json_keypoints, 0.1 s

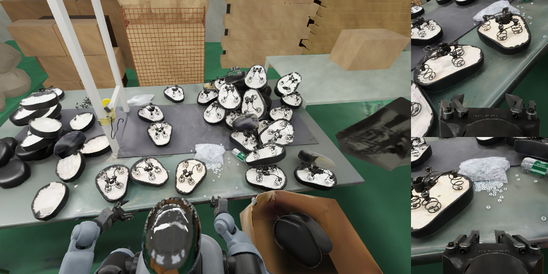R 437 -165 117, 79 5 -61, 0 -100 -9, 27. L 362 318 175, 69 -34 -64, -60 -76 -25, 76. Camera -128 -61 1224, 70 -4 -71, -3 -100 2
{"right": {"points": [342.4, -171.7, 190.3, 437.1, -142.0, 119.0, 437.1, -188.3, 114.8]}, "left": {"points": [279.0, 358.2, 252.2, 332.9, 281.7, 163.2, 390.6, 354.1, 187.3]}}

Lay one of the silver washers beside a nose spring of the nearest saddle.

{"right": {"points": [370.2, -146.8, 197.4, 448.6, -124.8, 106.5, 446.3, -169.4, 104.7]}, "left": {"points": [308.9, 356.6, 270.2, 353.1, 282.3, 174.5, 419.5, 342.9, 205.1]}}
